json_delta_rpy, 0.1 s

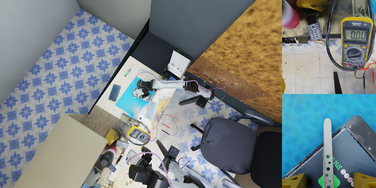R 494 -13 21, 25 43 -87, 86 -50 0, 42. L 277 353 308, 45 0 -90, -2 -100 -1, 93. Camera 389 137 1120, 9 -14 -99, -84 -54 0

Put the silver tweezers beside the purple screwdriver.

{"right": {"grip": 0.00}}
